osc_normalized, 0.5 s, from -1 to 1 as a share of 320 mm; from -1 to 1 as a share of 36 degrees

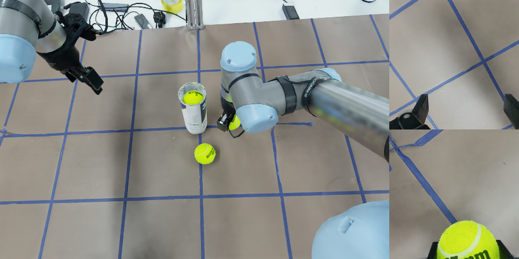R 549 -107 53, 0 0 -100, -83 57 0, 66. L 587 299 233, 0 -1 -100, -49 -87 0, 87. Camera 187 -29 799, 41 5 -91, -2 -100 -6

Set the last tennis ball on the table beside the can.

[0.001, 0.000, -0.052, 0.000, 0.000, 0.000, 0.41, 0.000, 0.000, 0.000, 0.000, 0.000, 0.000, -1.00]
